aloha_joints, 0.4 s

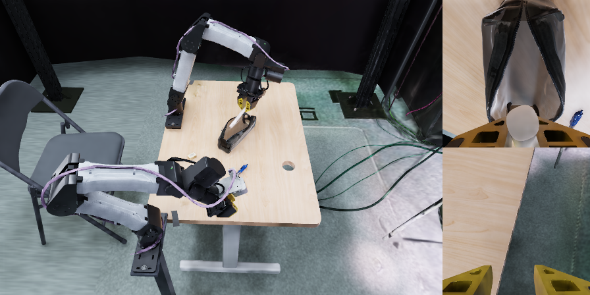R joints 14 49 32 -29 0 0, 256 -244 139, 67 17 -72, 25 -97 0, 29. L joints -9 108 89 -80 14 -65, 303 221 123, -20 -22 -95, 83 -55 -5, 12. Camera 241 -775 953, -2 68 -73, 100 4 0
[-0.161, 1.881, 1.547, -1.405, 0.250, -1.131, 0.12, 0.252, 0.863, 0.561, -0.508, 0.002, 0.004, 0.31]

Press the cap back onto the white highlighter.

[-0.331, 1.758, 1.319, -1.152, 0.031, -1.261, 0.00, 0.252, 0.863, 0.563, -0.508, 0.002, 0.007, 0.31]
